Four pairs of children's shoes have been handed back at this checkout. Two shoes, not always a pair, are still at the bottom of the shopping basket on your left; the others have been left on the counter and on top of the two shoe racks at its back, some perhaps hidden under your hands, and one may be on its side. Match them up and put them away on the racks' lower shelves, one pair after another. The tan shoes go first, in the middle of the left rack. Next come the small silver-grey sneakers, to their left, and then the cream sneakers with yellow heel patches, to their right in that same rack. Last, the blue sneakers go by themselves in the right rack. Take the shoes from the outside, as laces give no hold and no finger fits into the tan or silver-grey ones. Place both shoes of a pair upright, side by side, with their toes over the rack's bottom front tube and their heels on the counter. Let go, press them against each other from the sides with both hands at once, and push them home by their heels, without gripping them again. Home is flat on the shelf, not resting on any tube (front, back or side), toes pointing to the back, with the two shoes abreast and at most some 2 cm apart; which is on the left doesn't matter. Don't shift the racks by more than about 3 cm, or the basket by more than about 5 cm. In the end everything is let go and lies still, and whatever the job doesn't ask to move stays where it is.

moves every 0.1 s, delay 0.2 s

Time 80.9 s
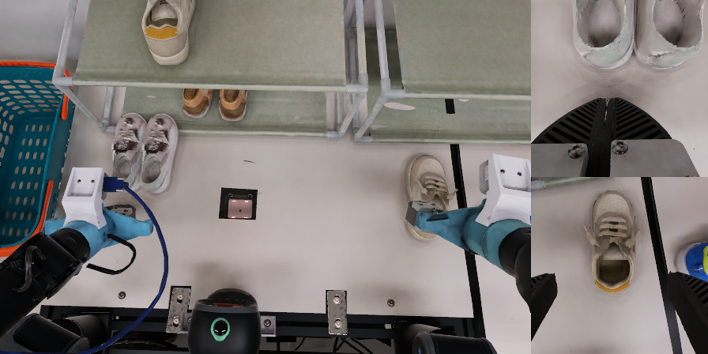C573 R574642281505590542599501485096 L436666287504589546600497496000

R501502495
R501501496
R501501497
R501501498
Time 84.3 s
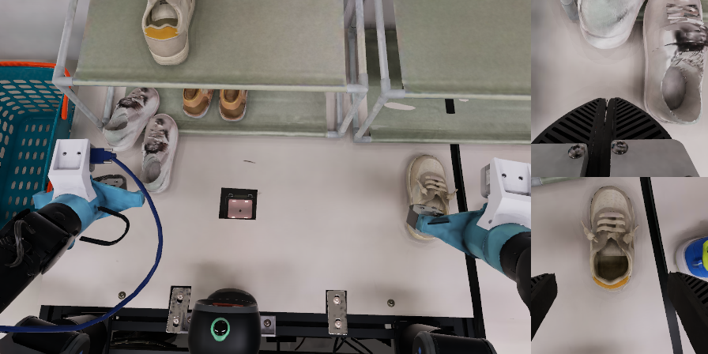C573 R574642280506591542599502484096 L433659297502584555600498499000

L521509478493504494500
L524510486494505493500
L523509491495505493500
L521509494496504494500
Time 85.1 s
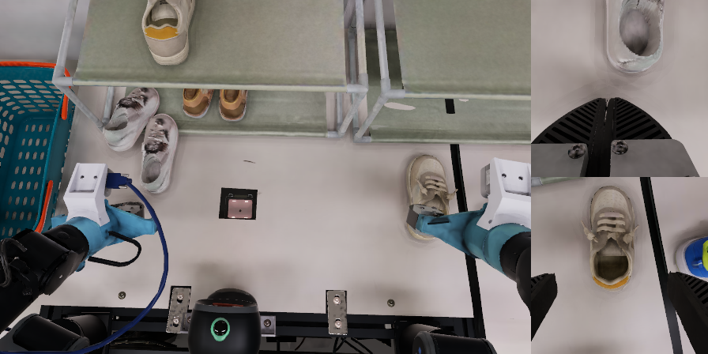C573 R574642280506591542599502484096 L442663287514588545599488492000

L513503500499502496500
L512504500498502497500
L511503500499502497500
L508501500
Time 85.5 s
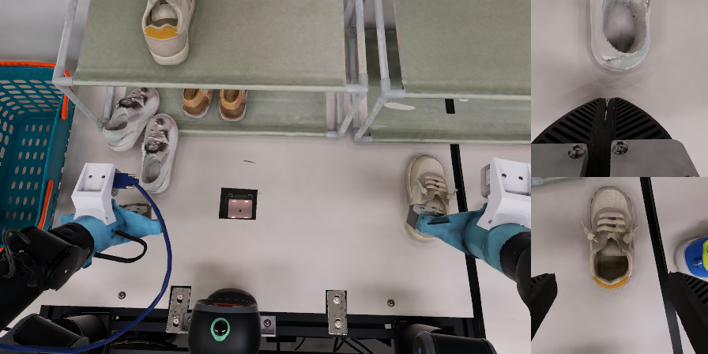C573 R574642280506591542599502484096 L445665287518589543598485491000

L506500500
L505500500
L504500500
L504500499
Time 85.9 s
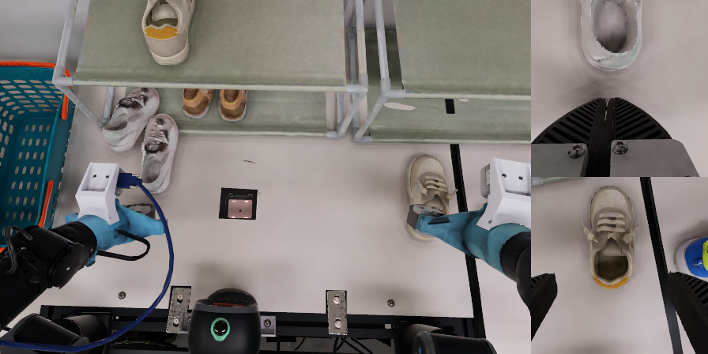C573 R574642280506591542599502484096 L447665287520588542598483489000

L503500500
L502500500
hold
hold
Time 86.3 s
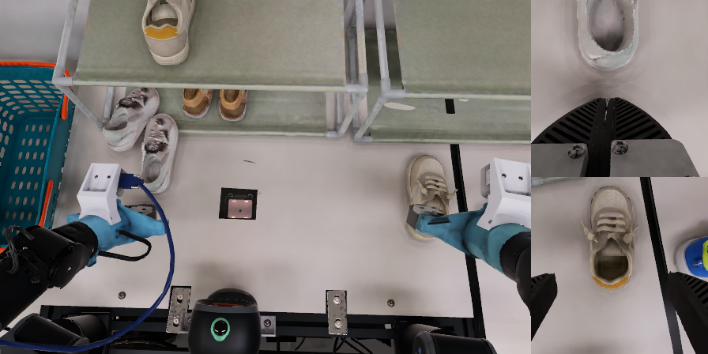C573 R574642280506591542599502484096 L448665287520589542598483489000

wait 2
L502500508501500499500
L503501516502499498500
L504500523505499497500
L503498527508498496500
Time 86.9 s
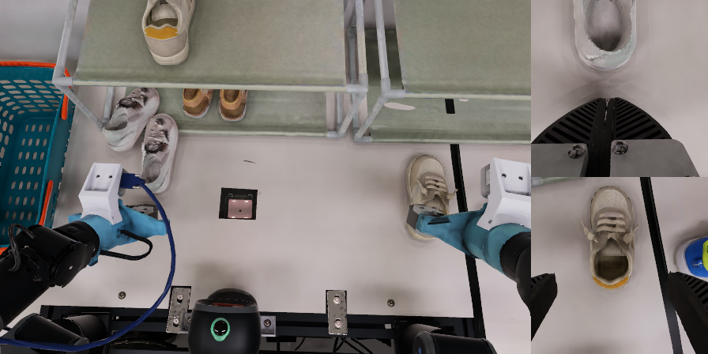C573 R574642280506591542599502484096 L448666287521589541598482489000

L502497527511497495500
L501496526514496495500
L500497522515496496500
L498498519516496497500
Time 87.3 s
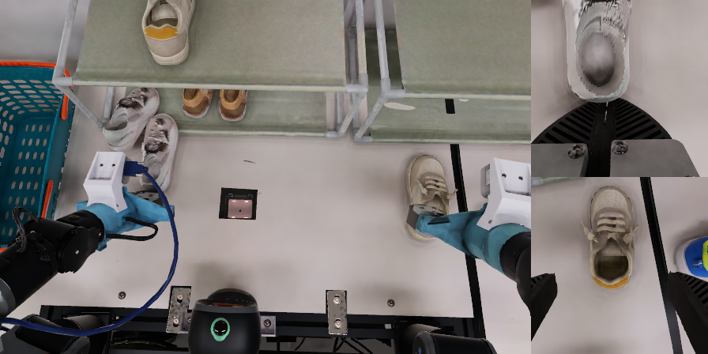C573 R574642280506591542599502484096 L451666295525584549597478488000

L499495520516496499500
L500494520515497500500
L499493521513497503500
L498492521512496504500
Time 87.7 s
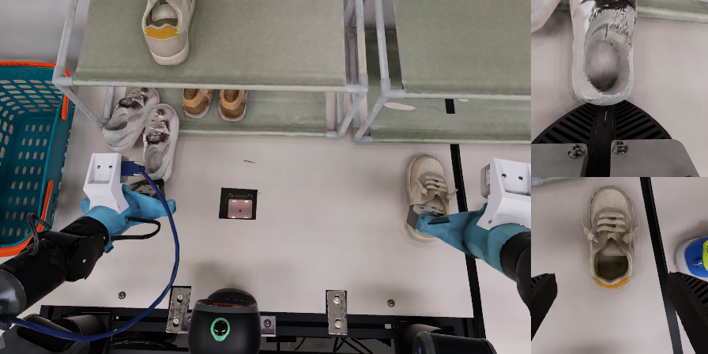C573 R574642280506591542599502484096 L450666300524574562597477490000

L499491522512497506500
L498489522513497506500
L499490517510498505500
L500489517509498505500
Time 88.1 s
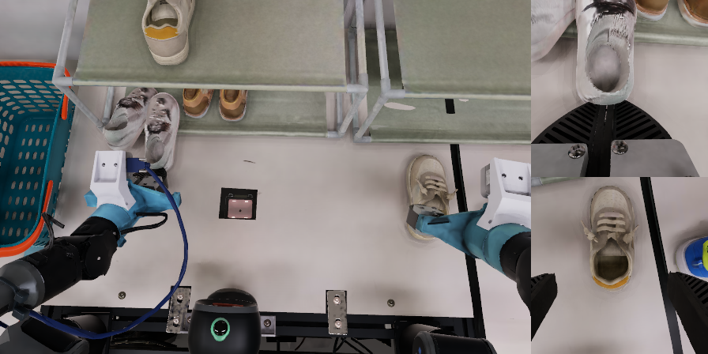C573 R574642280506591542599502484096 L450666306519568571598483490000

L500490517508498505500
L500490517509498505500
L500490514507498503500
L500490514507499503500
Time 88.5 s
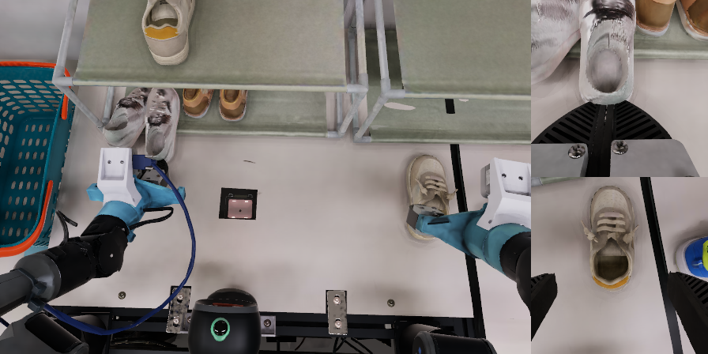C573 R574642280506591542599502484096 L450665310514563577599490491000

L501492513507499504500
L501493513507499505500
L501493513507499505500
L501494510505499503500
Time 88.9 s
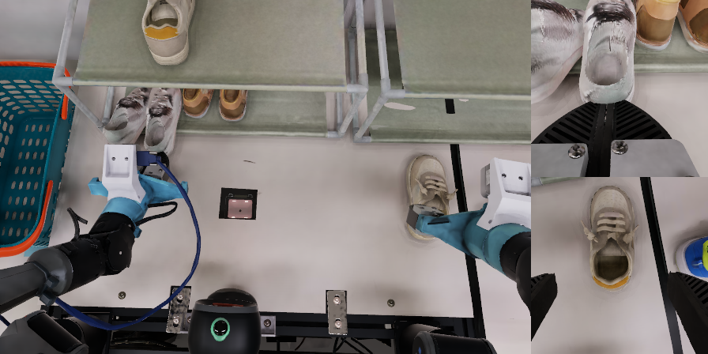C573 R574642280506591542599502484096 L450664313510558581599495491000

L501495506503499501500
L501496504
L501496503
L501496503
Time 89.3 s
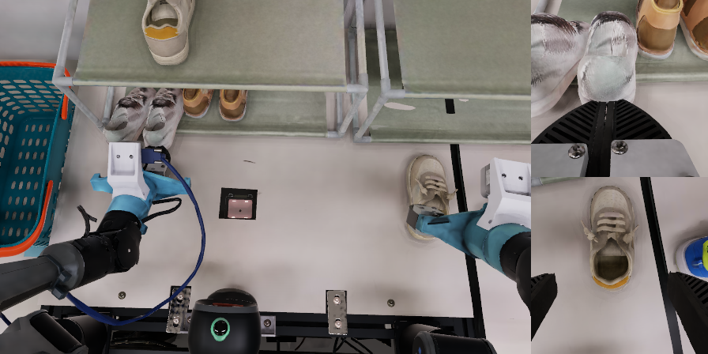C573 R574642280506591542599502484096 L450663315507556583600498492000

L501496503
L501496503
L501497503
L500498502
hold
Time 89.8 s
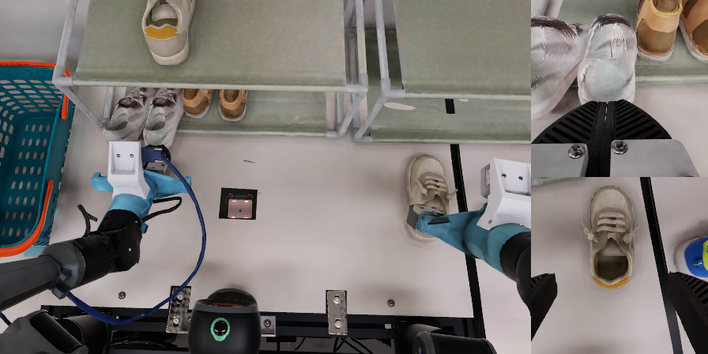C573 R574642280506591542599502484096 L451663316507555583600498493000

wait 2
L498499500500505503500
L497498500501509505500
L496499499501513506500
L496501495499514507500
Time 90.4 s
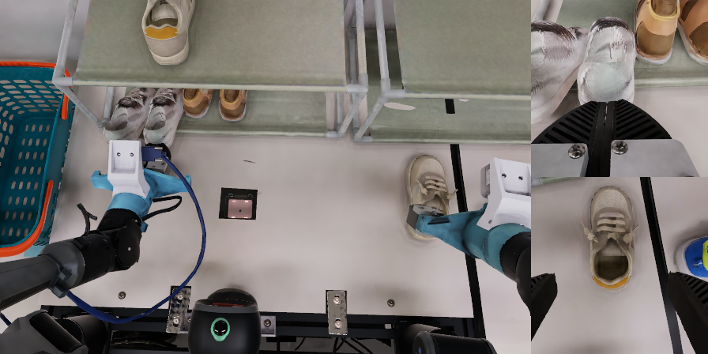C573 R574642280506591542599502484096 L450662317508554584600500490000

L498504493498510504500
L500505493497505502500
L501506499497501500500
L502506505497499500500
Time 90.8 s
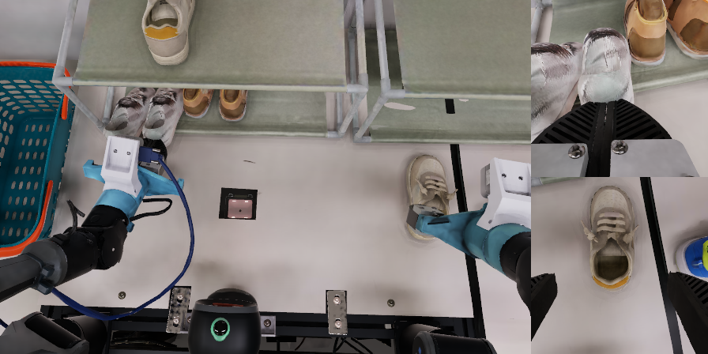C573 R574642280506591542599502484096 L450660318516553584597507477000

L503505512497497500500
L504505516497497500500
L503506517498496500500
L504506517499497500500
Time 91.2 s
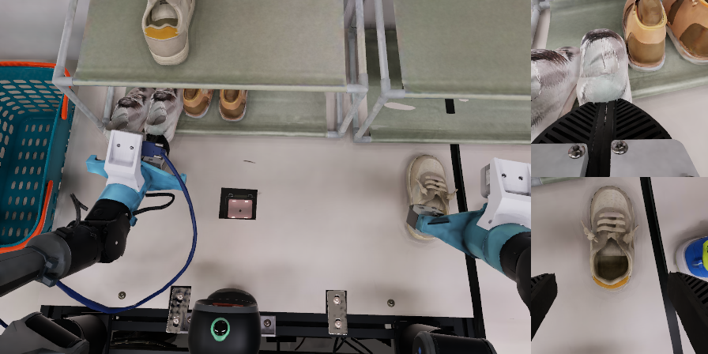C573 R574642280506591542599502484096 L451660321515553584597507479000

L504507516501497500500
L504505517504497500500
L504504517506497500500
L504502518508497499500
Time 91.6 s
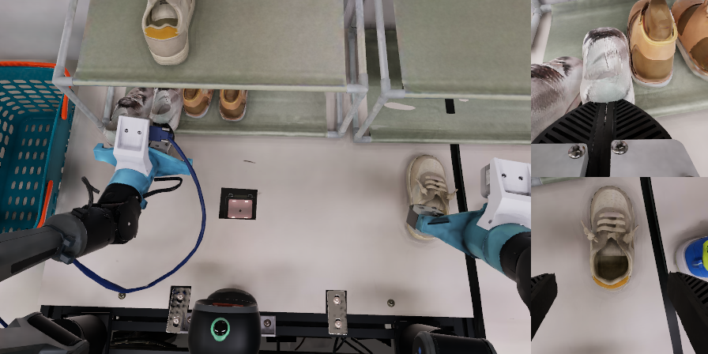C573 R574642280506591542599502484096 L452662327511552585598507482000

L504501518508497499500
L505501518509497499500
L504501511506498499500
L503501505502499499500
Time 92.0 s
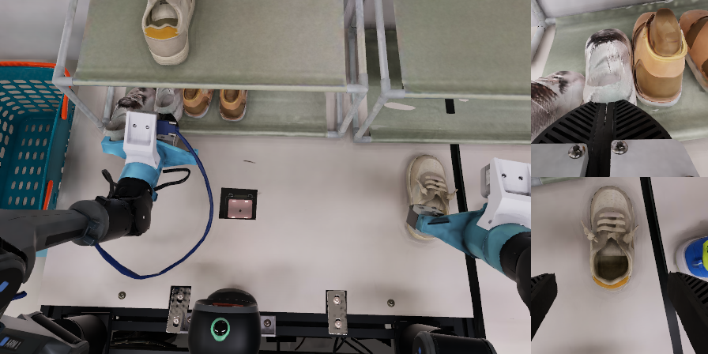C573 R574642280506591542599502484096 L453663333508544589599510486000

L502501489499501499500
L502501477498502499500
L501500465496504499500
L499499460496505499500
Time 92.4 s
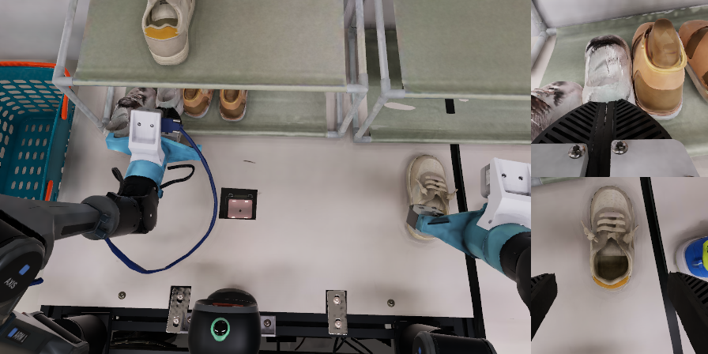C573 R574642280506591542599502484096 L454663335508541591598511486000

L498500457495506499500
L499502455494507499500
L500502455493508500500
L499504456492509500500
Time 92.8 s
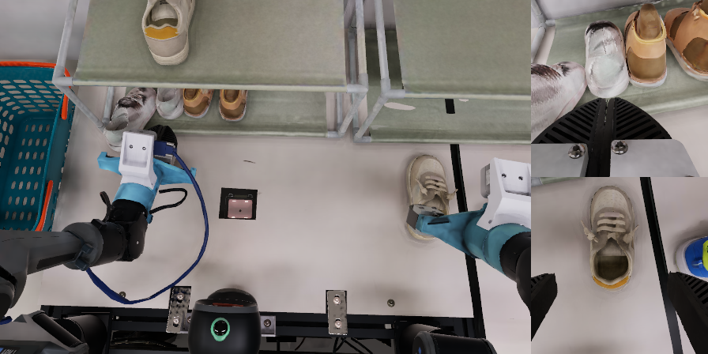C573 R574642280506591542599502484096 L453661323513543589598510481000

L495505463491510501500
L491506469491510502500
L484506478492509503500
L480506484492509504500
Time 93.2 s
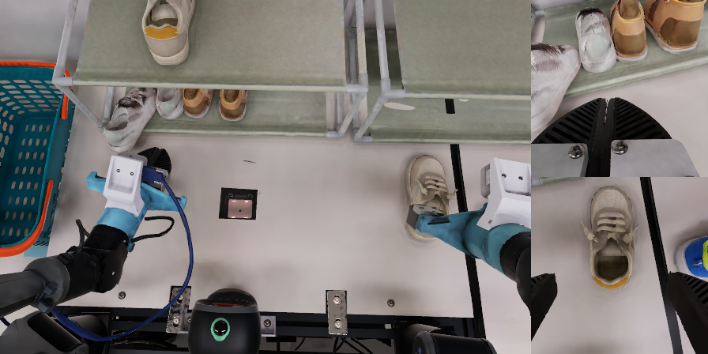C573 R574642280506591542599502484096 L452659311521548585595509471000

L477507488492508505500
L476507490491508506500
L476507491491507506500
L476505494492506506500
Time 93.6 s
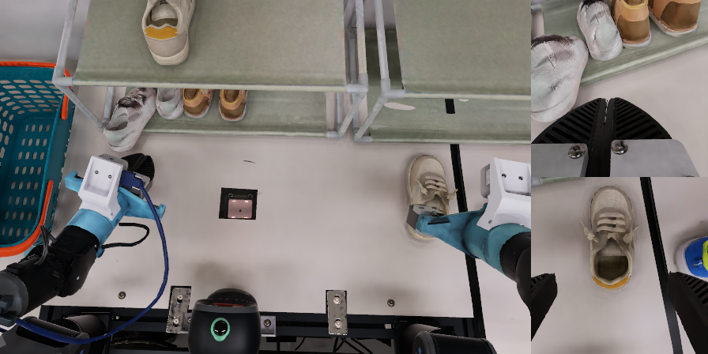C573 R574642280506591542599502484096 L445659308527553580592510463000

L477503495493506506500
L477503496494505505500
L481503496495503504500
L484503496496502503500
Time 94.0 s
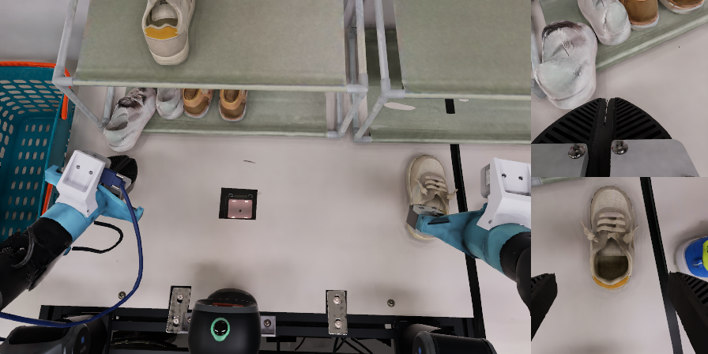C573 R574642280506591542599502484096 L438659307530560574588513454000

L487502497497501502500
L488501498497501502500
L490501498497501502500
L490501497497501501500
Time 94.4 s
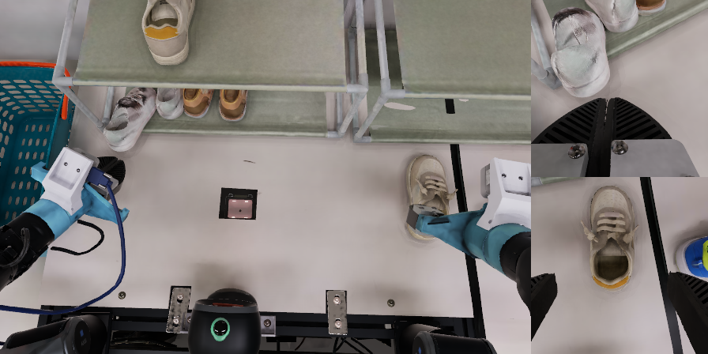C573 R574642280506591542599502484096 L432660307530564571586515451000

L490502497497501501500
L490502497497500501500
L493502498
L496503498
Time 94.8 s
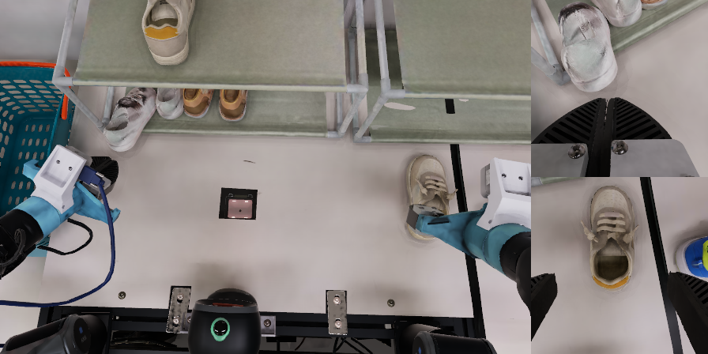C573 R574642280506591542599502484096 L430660307531566569584516448000

L497503499
L497502499
L497502499
L497503499
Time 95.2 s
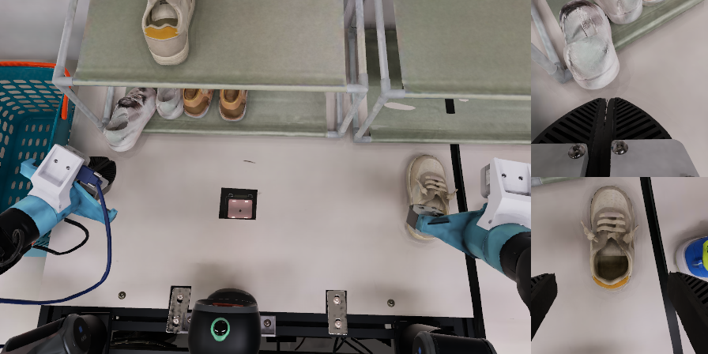C573 R574642280506591542599502484096 L429660306531567568583516447000

L497502499
L498502499
L498502499
L499502499
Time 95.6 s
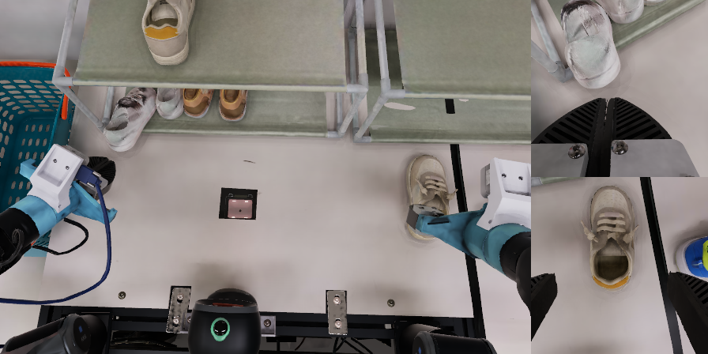C573 R574642280506591542599502484096 L429660306530567568584515448000

L499502499
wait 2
L498502507
L498503514500498500500
L499501521
L501499524
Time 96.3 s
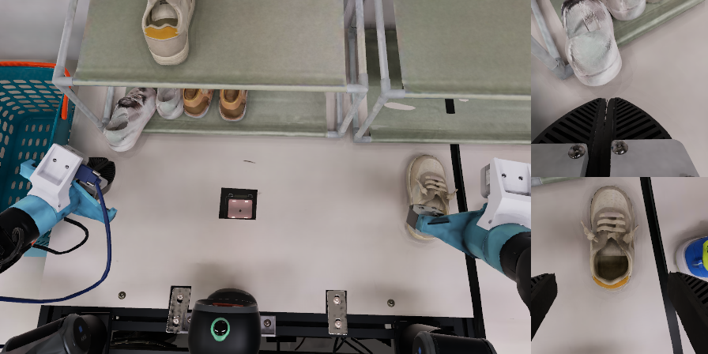C573 R574642280506591542599502484096 L428661307530568567585514449000

L506498525502498499500
L510497525503498497500
L512497524504496496500
L512497522504496495500
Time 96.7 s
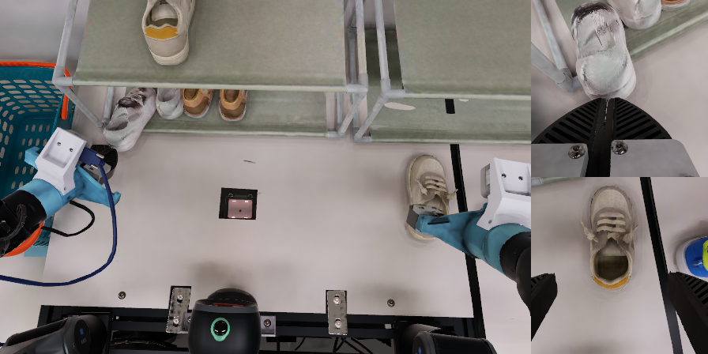C573 R574642280506591542599502484096 L429662314528567568587513452000

L511498519504496496500
L509497514503498497500
L509497512504499497500
L509496511504499497500
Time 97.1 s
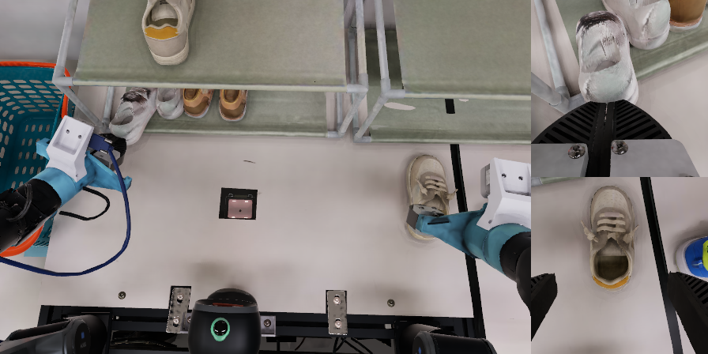C573 R574642280506591542599502484096 L431662320527564571590509457000

L510496511504499497500
L511496511504499497500
L511495511504500496500
L512495512504500496500
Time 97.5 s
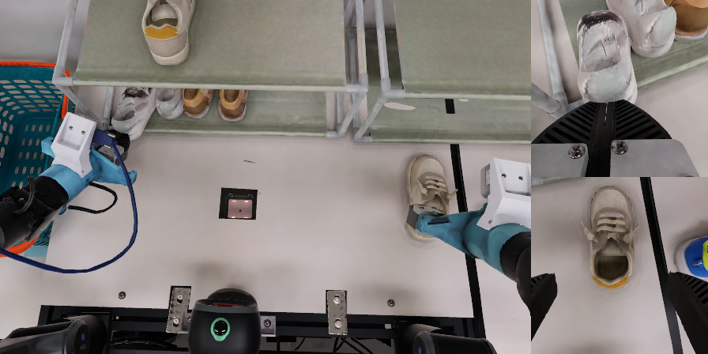C573 R574642280506591542599502484096 L432663322526563573592507461000

L510495509504501498500
L509494507503502499500
L508494505503502499500
L507494505503502499500
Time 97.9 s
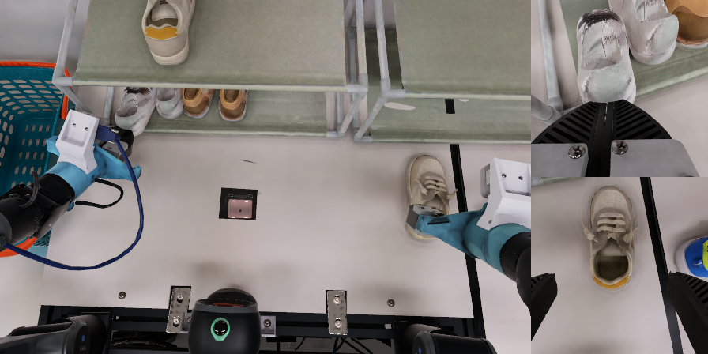C573 R574642280506591542599502484096 L434664324526561575593505464000

L507494504503503499500
L507494504503503500500
L506494504503502500500
L504495503
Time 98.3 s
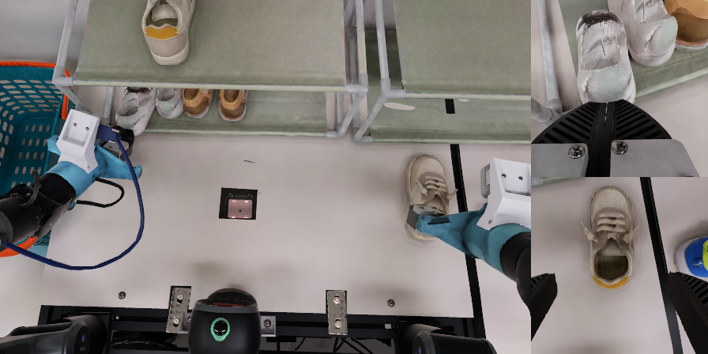C573 R574642280506591542599502484096 L434663324526561575593505463000

L502496502
L500497502
L500498501
L500498501
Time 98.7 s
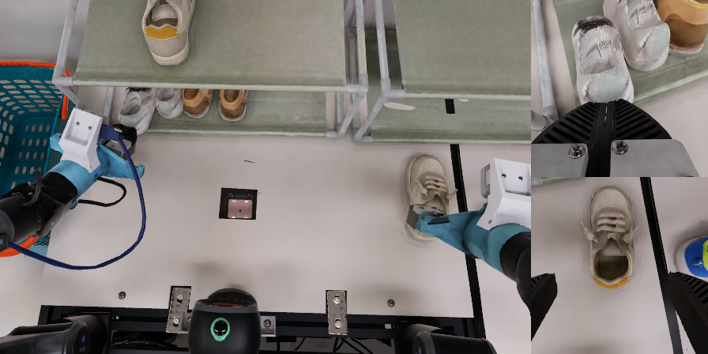C573 R574642280506591542599502484096 L436663325528560575592505462000

L500498501
hold
hold
L499499503504501502500
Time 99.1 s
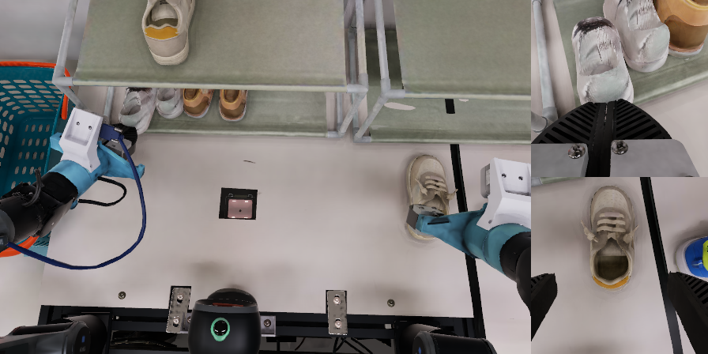C573 R574642280506591542599502484096 L436662325528560575592505462000

L499498505509503504500
L501500507510502503500
L502503507509499502500
L503506507507497498500
L505507507506497496500
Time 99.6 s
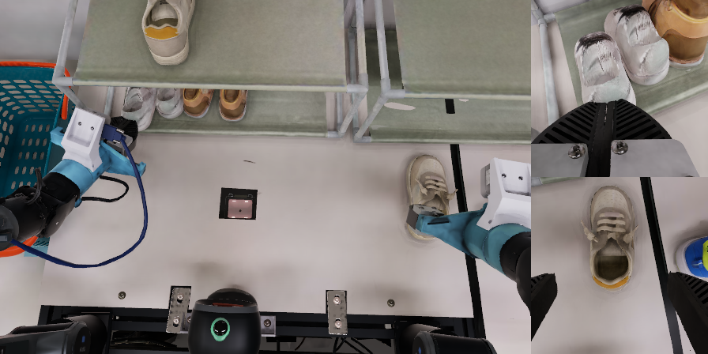C573 R574642280506591542599502484096 L436661328528552581591512460000

L506507508506496494500
L506509508505496494500
L506512508504495496500
L505512509504494497500
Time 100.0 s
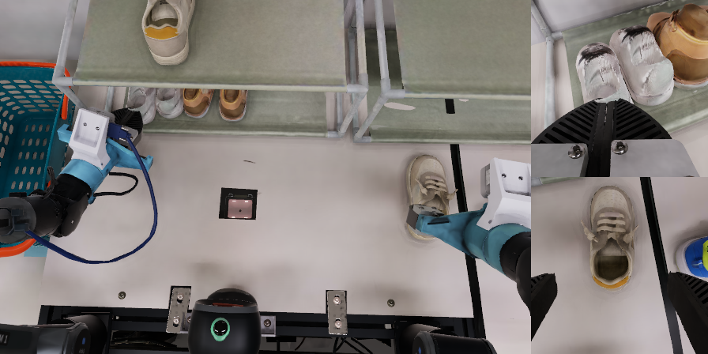C573 R574642280506591542599502484096 L438660333527541587593512465000

L503512505502496499500
L500511501
L499509488496499500500
L499508477494500500500
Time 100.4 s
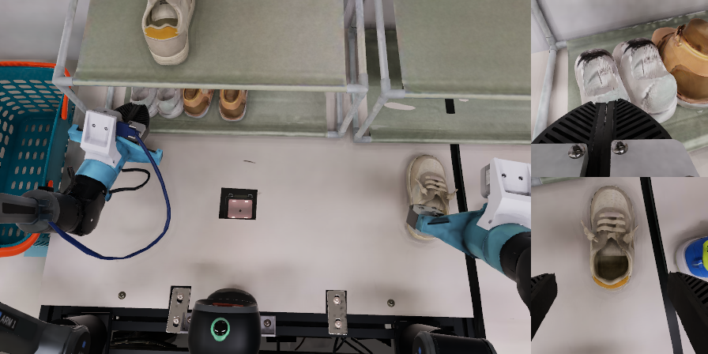C573 R574642280506591542599502484096 L440661337524534591595511471000

L499508469492500500500
L499507467492500500500
L500507470492500500500
L500508474492500500500
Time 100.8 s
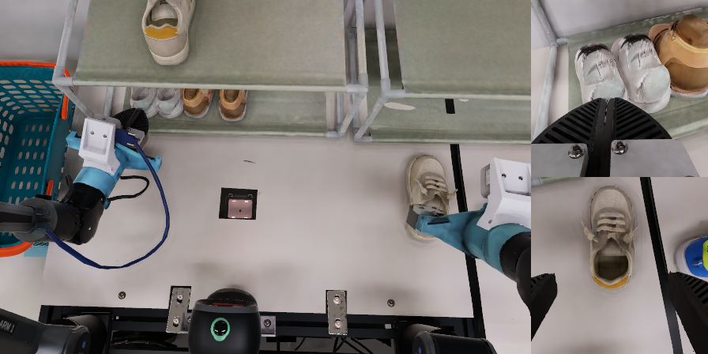C573 R574642280506591542599502484096 L440660332524535590595511471000

L499509477492500500500
L498509480492499500500
L499509481493499499500
L499509482493500499500
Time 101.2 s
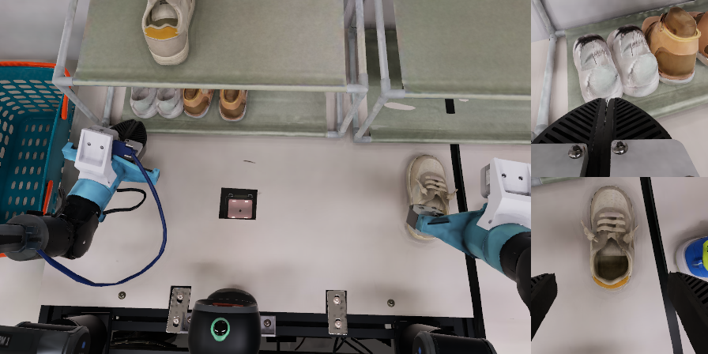C573 R574642280506591542599502484096 L440660326524539589595510470000

L499510482493500499500
L499510482493500500500
L499510484493500500500
L499510487494500500500
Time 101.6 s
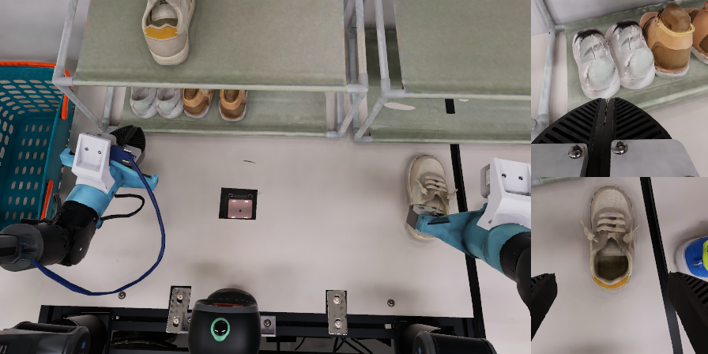C573 R574642280506591542599502484096 L440659323524541588595509470000

L500509489495500500500
L500509490495500500500
L500509491495500500500
L499510491495500500500
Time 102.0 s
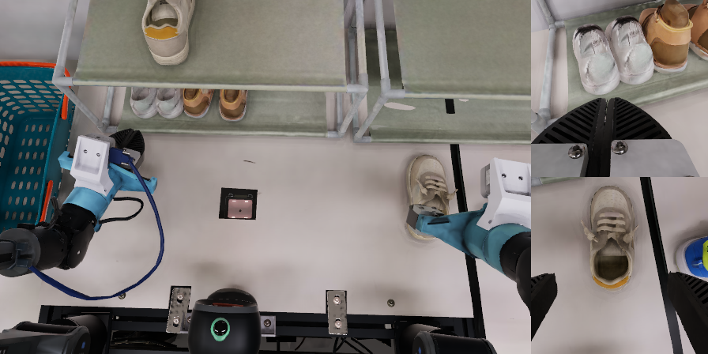C573 R574642280506591542599502484096 L440659321524542587595509470000

L500508493497500499500
L500505495
L500502498
hold
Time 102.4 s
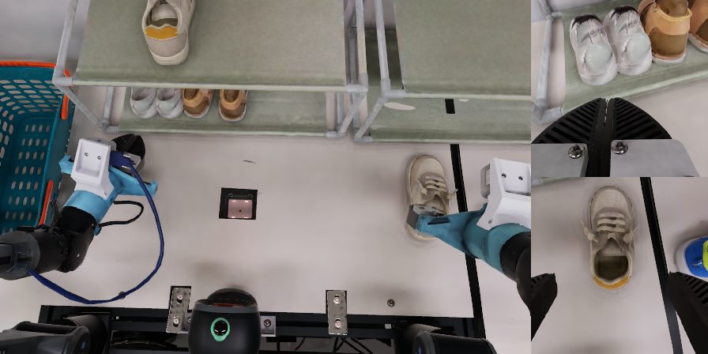C573 R574642280506591542599502484096 L440661319524546586595508470000

hold
hold
hold
hold
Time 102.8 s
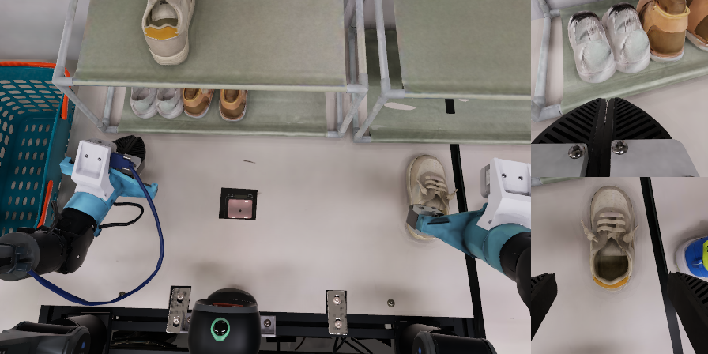C573 R574642280506591542599502484096 L440662319524546586595507469000

hold
hold
L506479496502501499540
L512457493505502498540
L518444489505504497540
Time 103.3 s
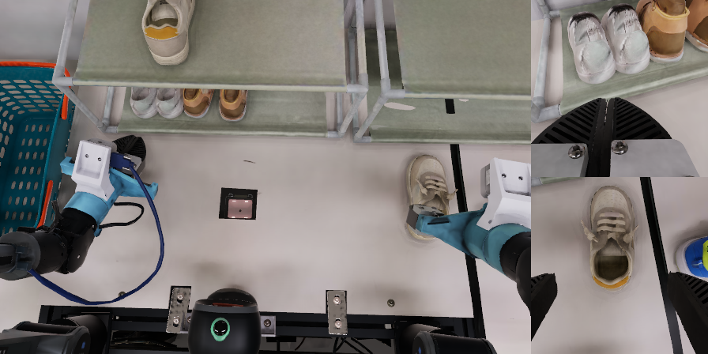C573 R574642280506591542599502484096 L440661319524545586595507469005

L521443486503504497540
L523442489500504496540
L523441491498504496538
L520439496494501496522
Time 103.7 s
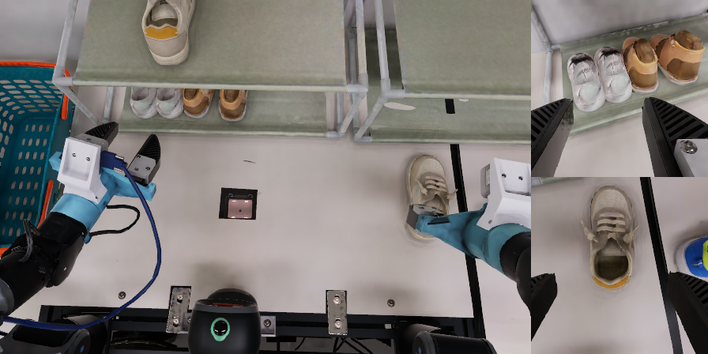C573 R574642280506591542599502484096 L446643316529539587594506466066

L519438498491500497509
L515439504489497498500
L511441507487494499500
L507447513487490500500
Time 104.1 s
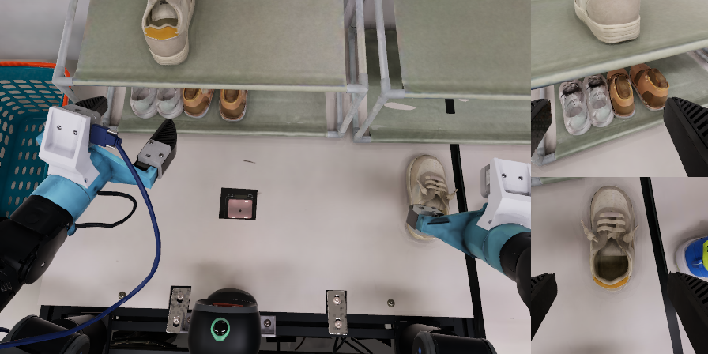C573 R574642280506591542599502484096 L453623316533542585593501464095

L505455518486488502500
L504465522486486502500
L504471524487485502500
L505479523489486502500
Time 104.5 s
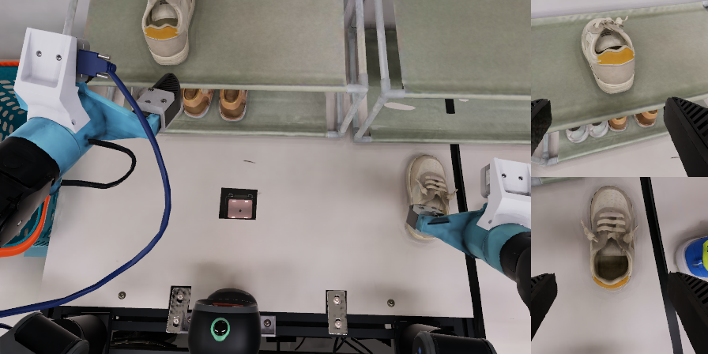C573 R574642280506591542599502484096 L458604322525552582596496473095

L505486521491487503500
L504490517493489503500
L502494509495492502500
L501495507496494501500
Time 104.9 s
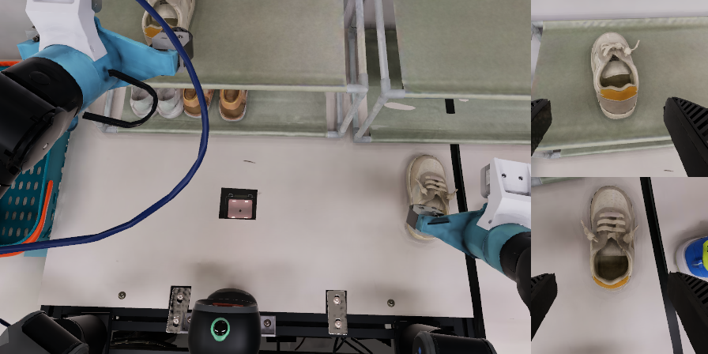C573 R574642280506591542599502484096 L461597331512562578599496488095

L502496506496494501500
L503496507497494501500
L502497506497495501500
L501497505498495502500
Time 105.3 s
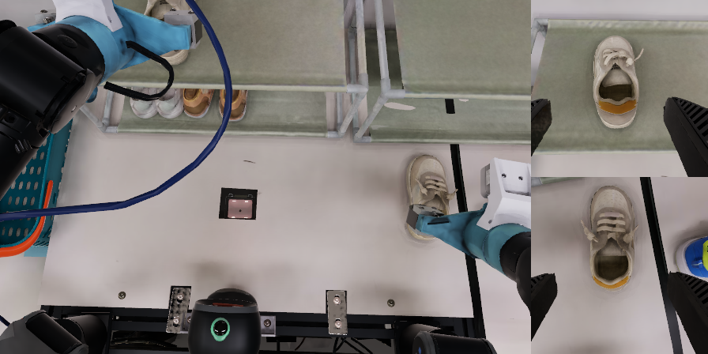C573 R574642280506591542599502484096 L462597335506565576600496495095

L501496504498495502500
L502495504498495501500
L501495502498496501500
L499496500
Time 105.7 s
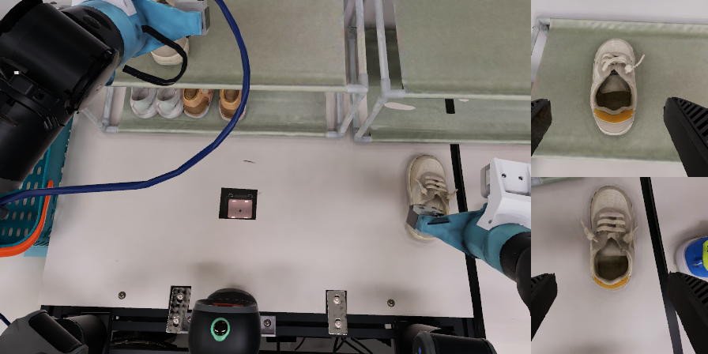C573 R574642280506591542599502484096 L464597338501567574600498500095

L498497498
L498496497
L498496497
L498496497
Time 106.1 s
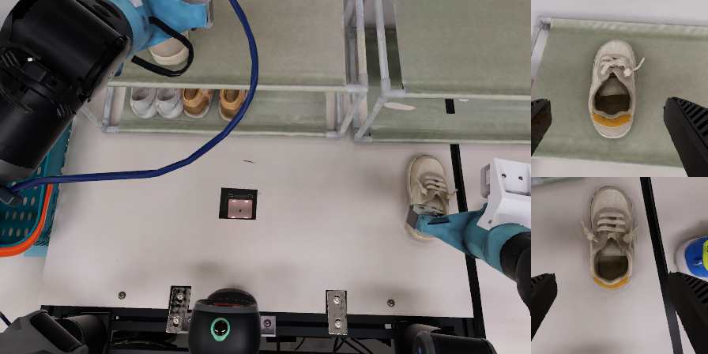C573 R574642280506591542599502484096 L464597339499568573600498502095

L499497497
L499498498
L500498499
hold
